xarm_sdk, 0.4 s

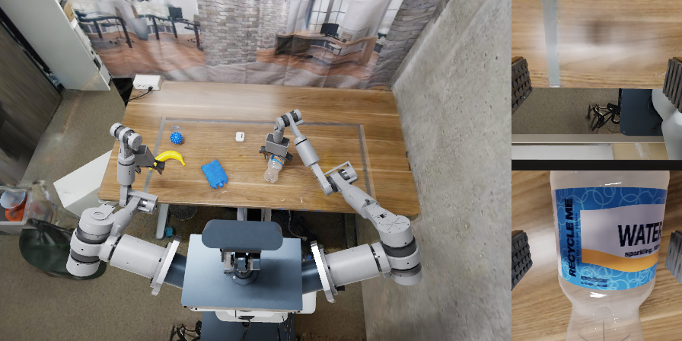R 530 -104 51, 8 -1 -100, -29 -96 -1, 81. L 389 428 157, 4 -1 -100, 0 -100 1, 81. Camera -150 -27 1259, 46 1 -89, 4 -100 1
right.set_servo_cartesian([529.7, -103.8, 50.6, -179.5, -4.5, -17.1])
right.set_gripper_position(850)
left.set_servo_cartesian([389.5, 428.4, 157.2, 179.7, -2.6, 0.3])
left.set_gripper_position(850)

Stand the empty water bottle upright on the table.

right.set_servo_cartesian([534.4, -108.3, 29.9, -179.9, -4.8, -17.3])
